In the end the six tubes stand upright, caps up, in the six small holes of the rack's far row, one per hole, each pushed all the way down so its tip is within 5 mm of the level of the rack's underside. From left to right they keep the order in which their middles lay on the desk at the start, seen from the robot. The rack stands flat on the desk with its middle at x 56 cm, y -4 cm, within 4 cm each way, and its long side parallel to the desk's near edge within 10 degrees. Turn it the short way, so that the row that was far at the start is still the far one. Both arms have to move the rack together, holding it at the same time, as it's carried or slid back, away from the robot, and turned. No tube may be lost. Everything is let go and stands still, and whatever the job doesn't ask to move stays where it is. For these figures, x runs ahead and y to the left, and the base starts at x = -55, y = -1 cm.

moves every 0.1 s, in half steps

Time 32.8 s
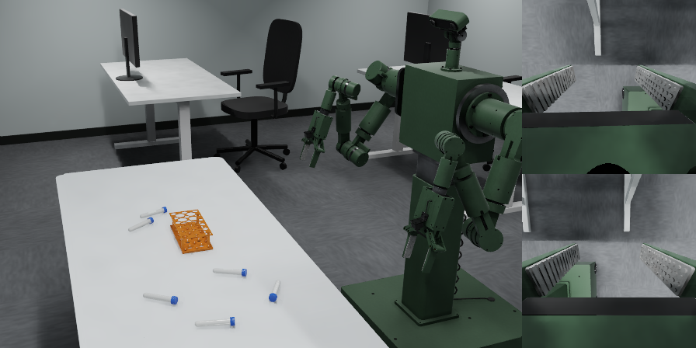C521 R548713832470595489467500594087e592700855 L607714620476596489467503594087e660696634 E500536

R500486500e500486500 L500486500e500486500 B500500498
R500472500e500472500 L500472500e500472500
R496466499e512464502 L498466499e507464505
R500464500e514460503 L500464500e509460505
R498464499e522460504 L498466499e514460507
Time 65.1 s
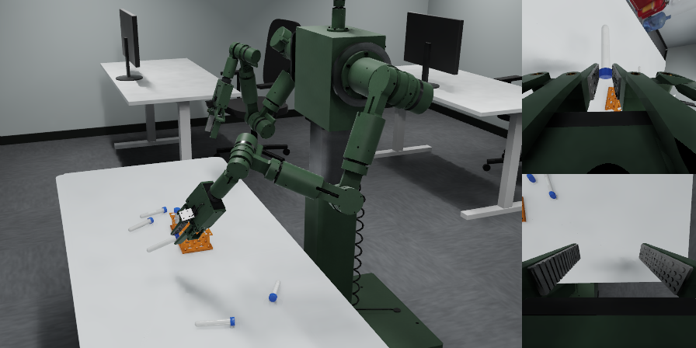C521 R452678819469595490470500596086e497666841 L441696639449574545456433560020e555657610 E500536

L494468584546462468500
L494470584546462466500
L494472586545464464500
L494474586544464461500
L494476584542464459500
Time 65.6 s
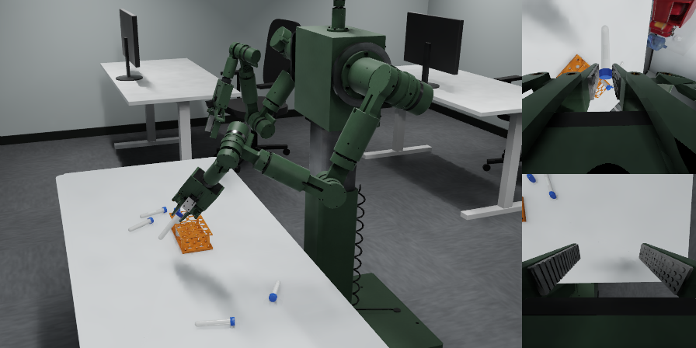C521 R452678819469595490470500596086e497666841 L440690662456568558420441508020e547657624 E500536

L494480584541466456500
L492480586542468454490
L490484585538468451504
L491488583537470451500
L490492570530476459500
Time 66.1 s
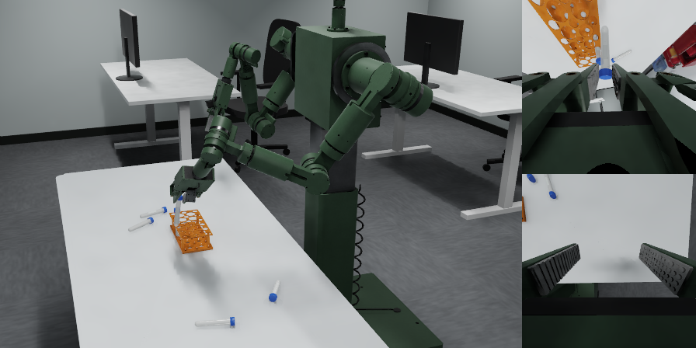C521 R452678819469595490470500596086e497666841 L438686684466563570407486467020e538653638 E500536

L491498556523480465490
L492502537512490481490
L495504522501498496504
L497502510
hold
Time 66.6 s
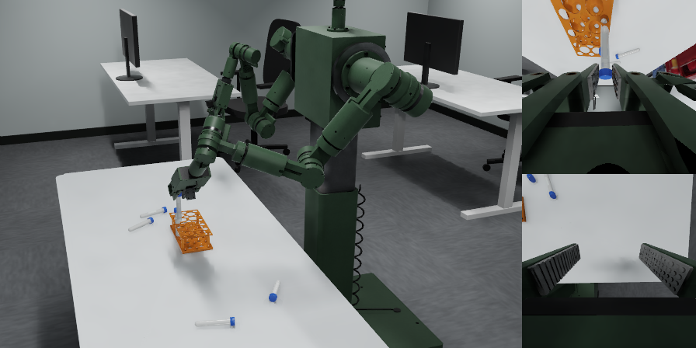C521 R452678819469595490470500596086e497666841 L437687691468561572408500460020e536651642 E500536

L500498500500500500490
hold
L501510498500500500504
L501520498
L502522501
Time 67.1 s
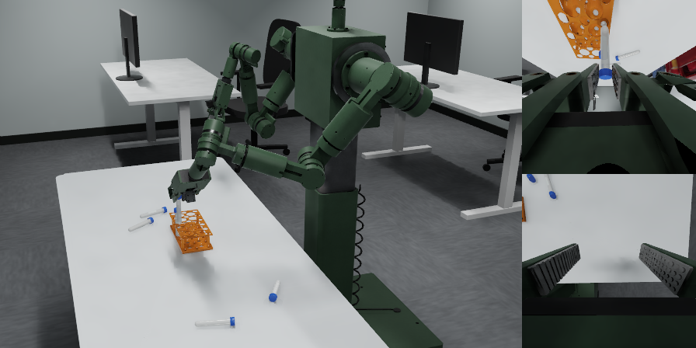C521 R452678819469595490470500596086e497666841 L437690691468561572408500460020e536652642 E500536

L502520501501500503490
L500522500
L501526498500500500504
L503530499
L502534501
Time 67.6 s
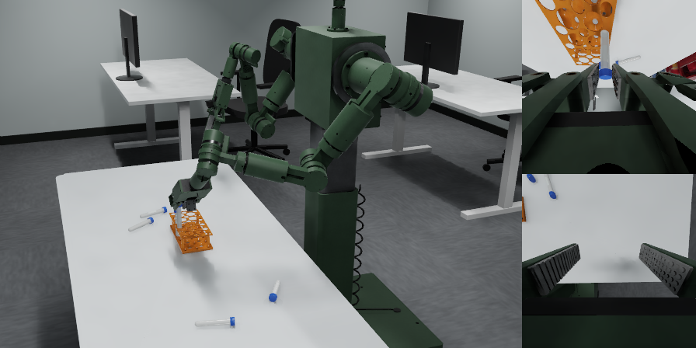C521 R452678819469595490470500596086e497666841 L437697691468561573408499460020e538653642 E500535

L500536500500500500490
L500534500
L502524501500500500504
L502516501
L501510498
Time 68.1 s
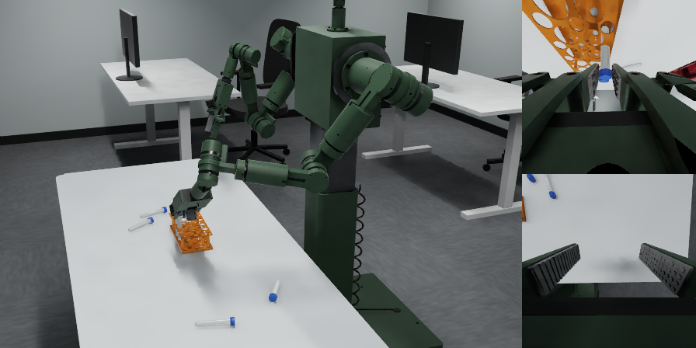C521 R452678819469595490470500596086e497666841 L437704691468561573408499460020e539654642 E500535

L501508498
L500504500500500500490
hold
L500498500500502500504
hold
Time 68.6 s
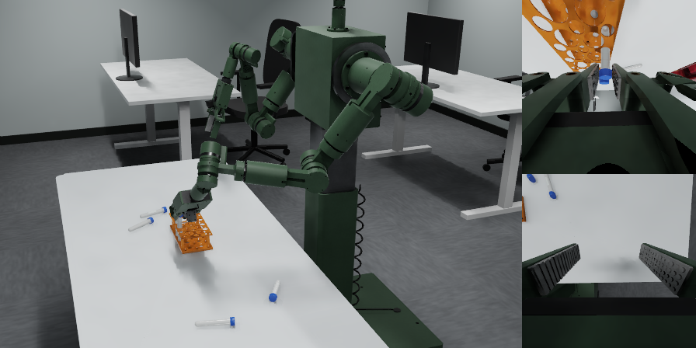C521 R452678819469595490470500596086e497666841 L437704691468561573408499460020e538654641 E500535

hold
hold
hold
R500498500500500500460 L500500500500500500519
R500498500500500500460 L500500500500500500519
R501500498500500500460 L500498500500500500516
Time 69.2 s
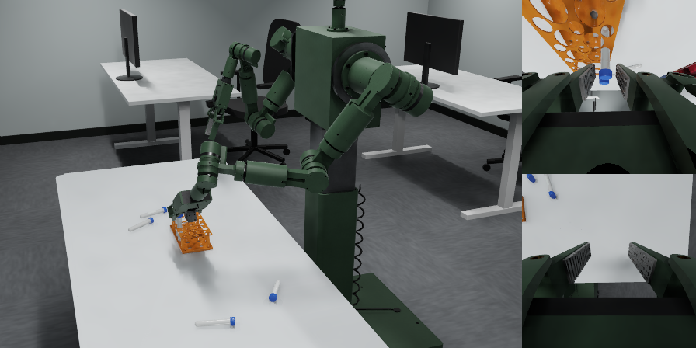C521 R452678819469595490470500596050e497666841 L437705691468561573408499460035e538654641 E500535

R501500498500500500479 L500498500500500500505
hold
R500498500500500500505
hold
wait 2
R497500495 L502494494
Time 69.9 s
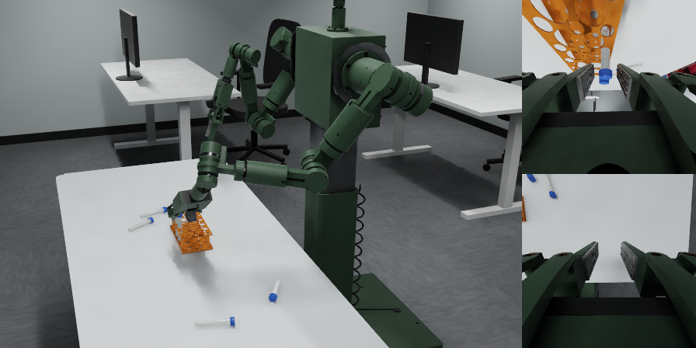C521 R452678819469595490470500596036e497666842 L437704691468561573408499461037e539654641 E500536

R496502492 L506490487
R487508475499498502500e498496525 L522484463496508507500
R480512458499494502500e497494529 L539480443492514512500
R473518445501490503500 L547484431485530527500
R467520433498488506500 L553488424477548541500
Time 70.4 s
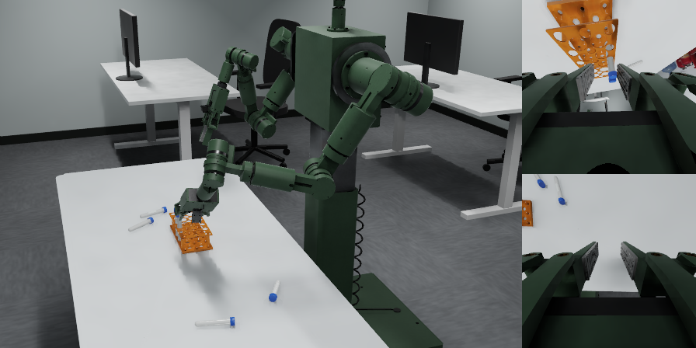C521 R446681808467594487466501594036e496665844 L446700678472562573404481479037e542656632 E500536

R466522428498486506500 L556494421475552545500
R466524428498488506500 L556496423478552543500
R466524428498488506500e489492507 L555500425480554544500
R466524428499486504500e482488509 L555500425479556546500
R463524432499486504500 L555502425482556545500
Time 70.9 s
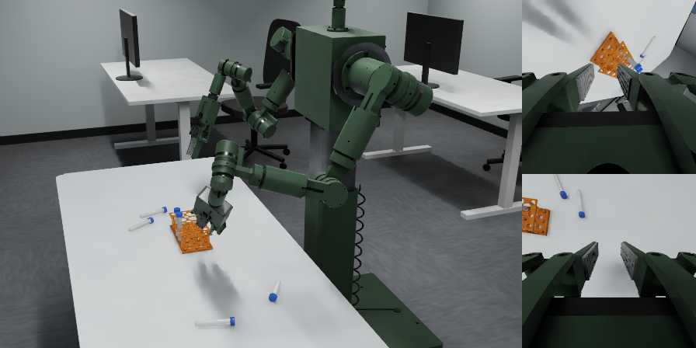C521 R436688788465592481454501589036e495664844 L461700658482567572426443535037e548654615 E500535

R463524430498488506500 L554502427482556545500
R466524428498488506500 L554504429484556545500
R466524428498486506500e478486497 L555506431486558546500
R464524428498486506500e472482502 L555506431486558544500
R463524432498488506500 L553508431486560544500
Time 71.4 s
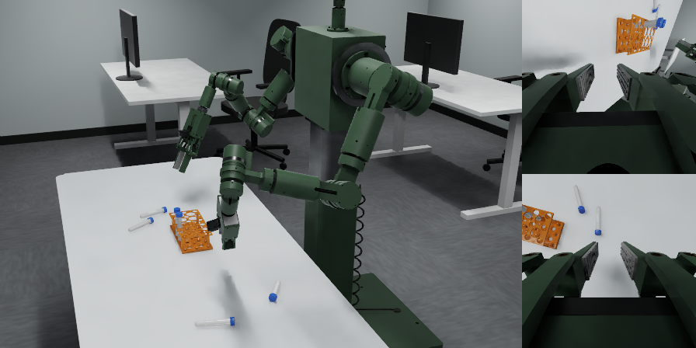C521 R426694768462589474444500583036e490661842 L476701639492572569487430570037e554650601 E500535

R463526430496488505500 L553508431488560544500
R466526428496486505500 L553508431490560545500
R465526430496486505500e469478492 L552512435491562543500
R465528430496486505500e464472495 L552512435491564543500
R462530435498488506500 L551512437492564544500
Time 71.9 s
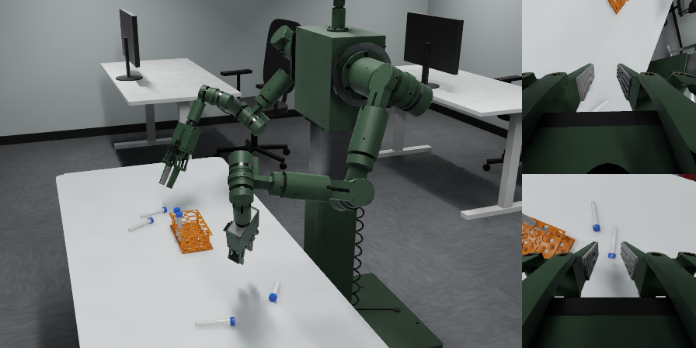C521 R417702748462586466434500575036e484657838 L491704622501576565558447562037e559645590 E500535

R465530432496486505500 L551512438495564542500
R467532431496486505500e470474482 L549514438495566542500
R469534433496486505500e464468487 L546516439495566542500
R471534451496486505500 L547518445498566541500
R478532464497488503500 L543522449499568542500
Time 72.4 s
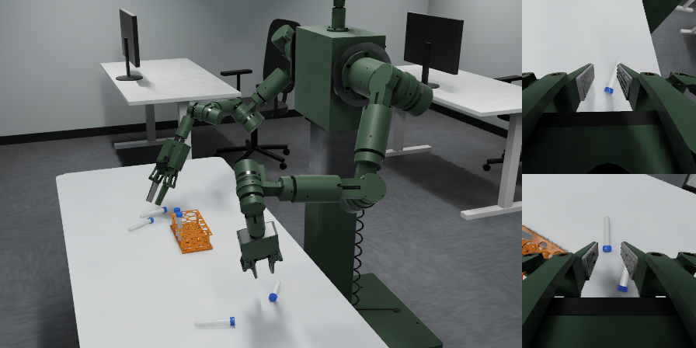C521 R409711731463582457424500565036e479653833 L504709606508580559598483510037e564640584 E500535

R490522480e479480502 L534522460499558535500
R495512494e475476513 L524520470500548527500
R495506503 L514516483500528515500
L504510493501508504500
Re487486508 L503506499
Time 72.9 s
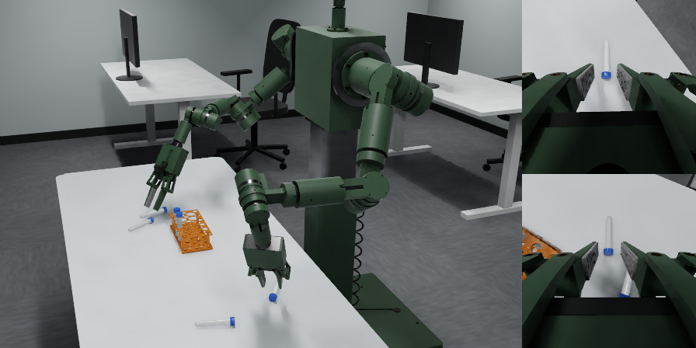C521 R408714729464582456423501564036e476650834 L508713600511582557598500481037e566639582 E500535

Re487486508
R497498503
hold
hold
hold
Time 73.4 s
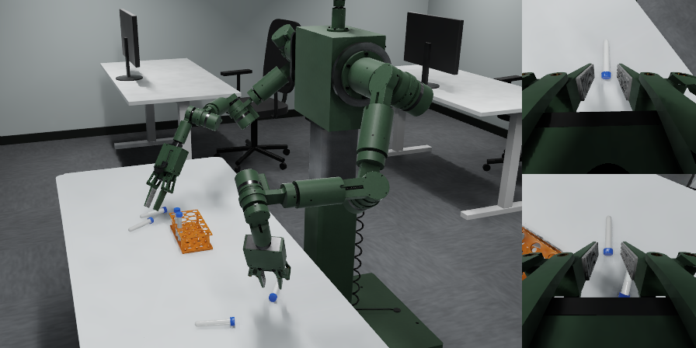C521 R408714729463582456423500564036e474648834 L508713600511582557598500481037e566639582 E500535

hold
hold
hold
hold
R499502497 L502502501
R499506497 L501506503
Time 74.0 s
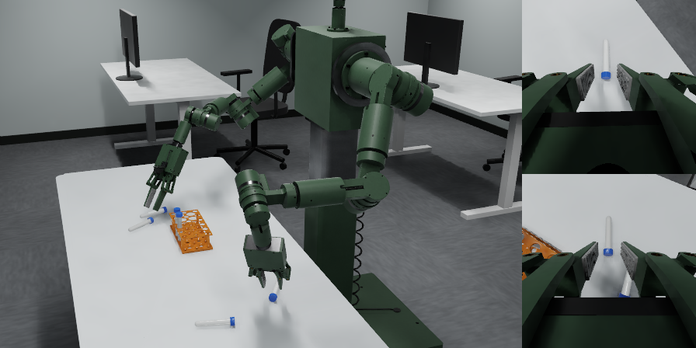C521 R407714729463582456423500564036e474648834 L508714601511582557598500481037e566639582 E500535

R495522490 L503522509
R490536484500502500500e490488484 L505538516
R495542488e490486491 L505542512498502499500
R495540496 L503540505
R498526499 L501526503
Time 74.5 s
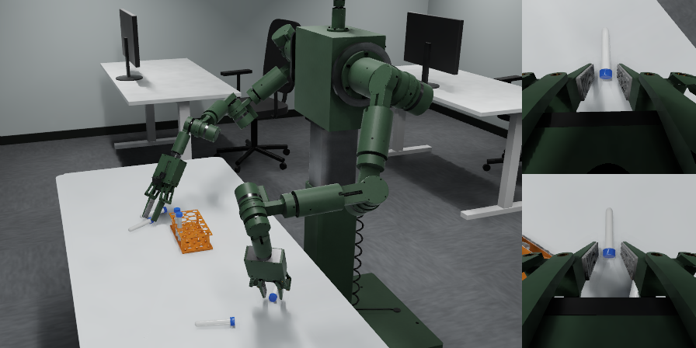C521 R406723726463582456424501565036e473647832 L509723603512582556598500480037e566642584 E500535

R502514501 L501512503
R502506501 L502504501
Re493490502
Re491490501
hold
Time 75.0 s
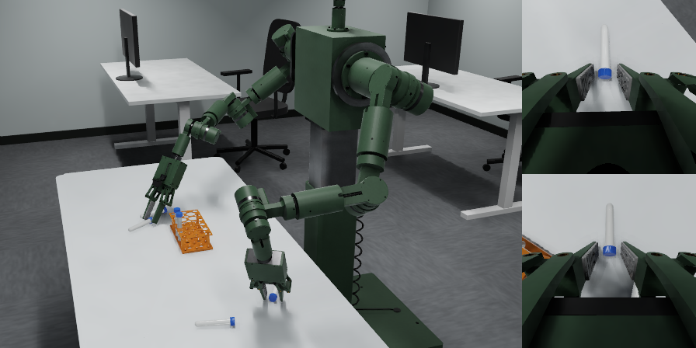C521 R406724726463582456424500565036e473646832 L509724603512582556598500480037e566643585 E500535

hold
hold
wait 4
R500498500500502500477 L500500500500500500476
R500498500500502500477 L500500500500500500476
R500500500500500500483 L500500500500500500482
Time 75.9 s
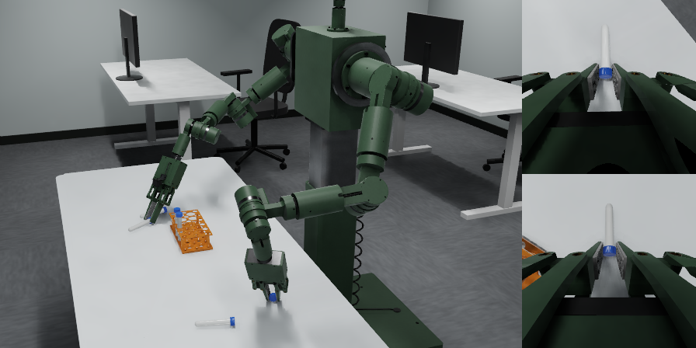C521 R406724726463582456424500565020e473646832 L509724603512582556598500480020e566643585 E500535

R500500500500500500494 L500500500500500500494
R499500502500500500493 L500498500500500500494
R499500502500500500493 L500498500500500500494
R500494500 L497492501500500500504
R500488500 L497482501
R503466499497504497490 L488460513500486494490
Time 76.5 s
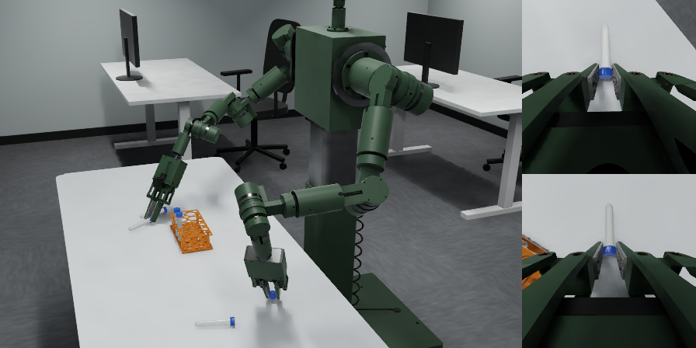C521 R407722727463582456425501566020e473646832 L508721604512582556598498482020e566642585 E500535

R505448497493508496490 L478444524500474487490
R508442494483518486504 L465444537500458475504
R510444495476528478500e498498518 L456446545501440465500
R513450493473532473490 L450452551501436463500
R515456492472534470490 L450458553502436461500
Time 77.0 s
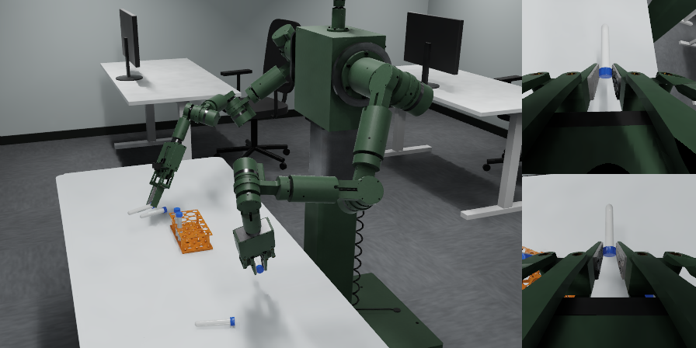C521 R409710725467580450440523577020e472646836 L500709613507580560593473525020e563643586 E500535

R517460493473534466504 L446460556505436459490
R519462493474534464500 L446462556505436459504
R518464491474534464500 L446466558505438458500
R518468491474532462490 L446468558507438458500
R518470491477532459490 L446470558507438458490
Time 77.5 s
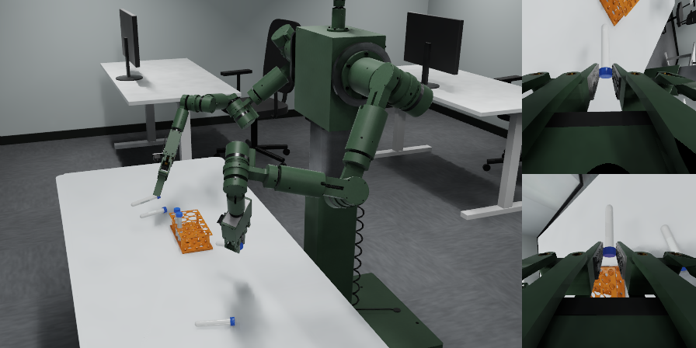C521 R414699723477576439486559579020e475649838 L484699630499575566537439570020e555645594 E500535

R518470489477532459504 L448472559508438456490
R519472487478530457500 L447474561510438455504
R520476490480530456490 L445474560511440457500
R518474489483530455490 L445476560512440456500
R518476489484528453504 L447478561513440454490
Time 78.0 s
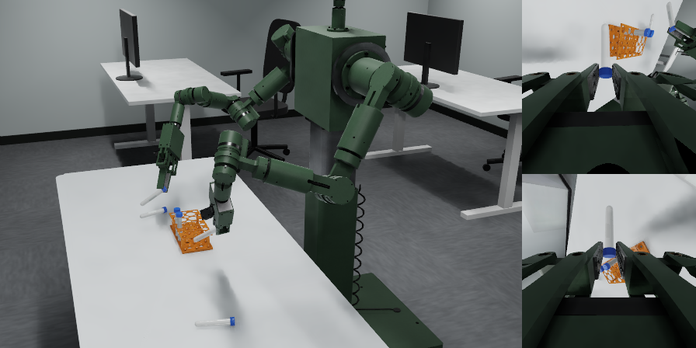C521 R420693720489571431535568564020e476651836 L469693646490571570465432564020e548648604 E500535

R517478486486528451500e506504475 L447478561515442454490
R519480487489528450500e505504470 L446478563516440455504
R520480483490526451490 L446480563516442455500
R517482485491526449490 L446484563518442455500
R516482484494526448504 L446484563521442454490
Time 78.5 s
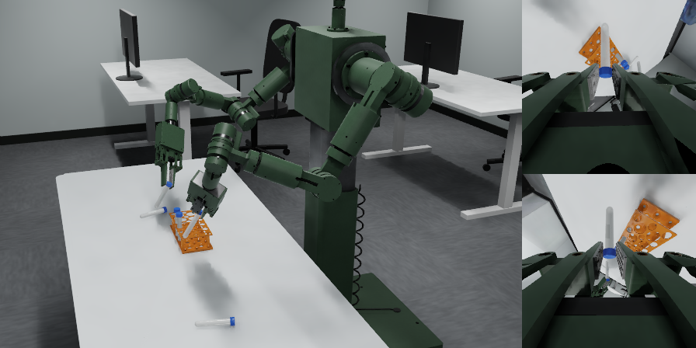C521 R425688716504566425578544543020e476651829 L454688663479566572413454517020e542650616 E500535

R516484482497526449500 L448486563521444452490
R517488480499524449500 L451490562523444453504
R517492478500522448490 L451492562525444453500
R514496477501518458490 L460496554521454460490
R511500478502514467504 L468500547518464470490
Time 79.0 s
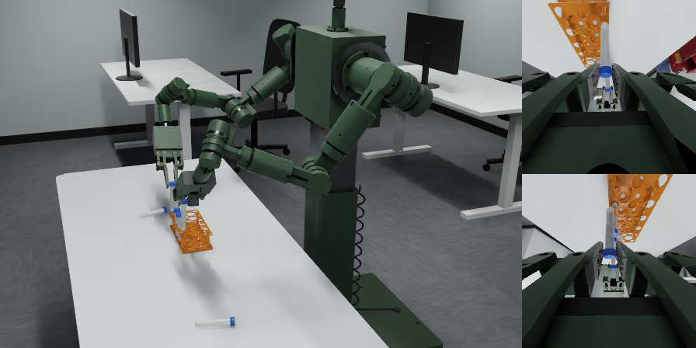C521 R430687711517562423597504525020e474647822 L442686678470562573406495465020e538652630 E500535

R507502483502508482500 L481504532509480484504
R504502489 L491506520
R502502494500500500490 L495502509
hold
R498498499500500500504 L500498500500500500490
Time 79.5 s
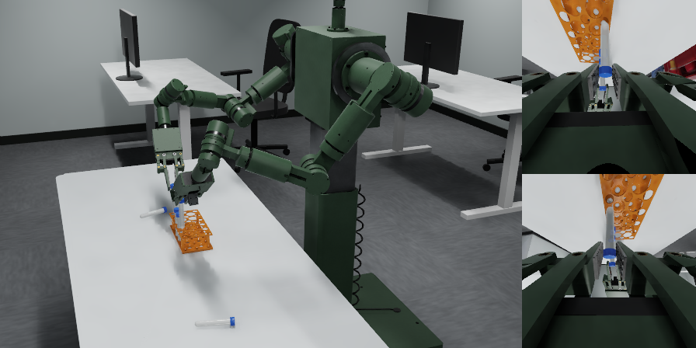C521 R431687709519562423597499523020e474646820 L440688681468561572408500460020e538652633 E500535

hold
Re506504494 L500498500500500500504
R500500500500500500490e506504494
hold
R500500500500500500504 L500498500500500500490
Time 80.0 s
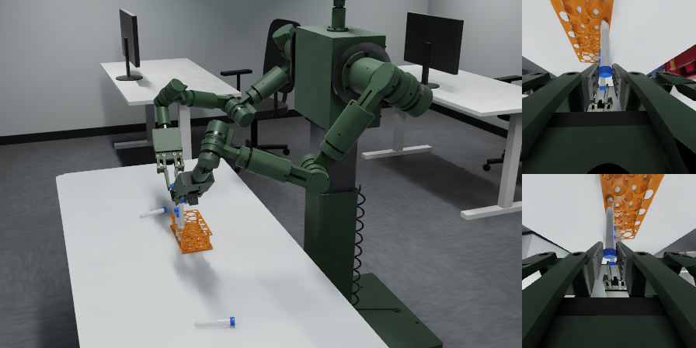C521 R431687709519562423597499523020e474646819 L440687681468561572408500460020e538652633 E500535

hold
L500500500500500500504
R500498500500500500490
hold
R500500500500500500504 L500498500500500500490
